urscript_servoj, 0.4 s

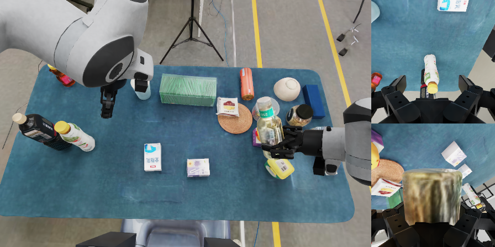R joints -9 0 -22 -139 53 110 27, 439 -315 214, 21 75 -63, -75 53 39, 64. L joints 12 -1 -30 -114 19 98 13, 484 178 331, -14 39 -91, -98 -17 8, 84. Camera 230 -57 839, 37 1 -93, 6 -100 1
servoj([-0.1529, 0.0025, -0.3814, -2.4334, 0.9289, 1.9284, 0.4744]) # right
rq_move(64) # right
servoj([0.2069, -0.0149, -0.5162, -1.9901, 0.3269, 1.7024, 0.2317]) # left
rq_move(2) # left

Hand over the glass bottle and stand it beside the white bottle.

servoj([-0.0569, 0.1580, -0.2382, -2.3718, 1.2660, 1.7052, 0.1029]) # right
rq_move(185) # right
servoj([0.2081, -0.2178, -0.4328, -2.1572, -0.0993, 1.9539, 0.6144]) # left
rq_move(1) # left
